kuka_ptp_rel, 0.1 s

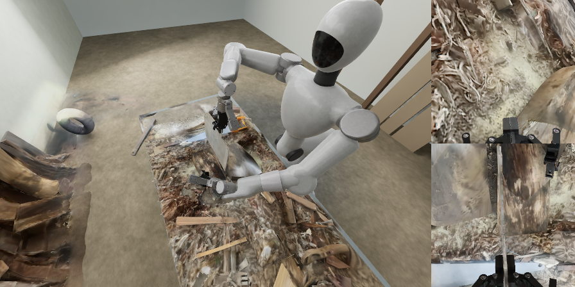R joints 96 43 -92 -104 12 57 80, 410 -119 294, 9 8 -99, 99 9 10, 3. L joints -45 5 54 -33 -56 30 -25, 566 -30 27, 35 -70 -62, -47 -71 53, 0. Camera 648 455 954, -22 -59 -78, -94 34 1

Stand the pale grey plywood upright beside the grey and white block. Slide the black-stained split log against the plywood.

R: PTP_REL {A1 0.63, A2 -1.43, A3 -0.69, A4 1.21, A5 1.48, A6 0.33, A7 0.00}
R: GRIP(0.0)
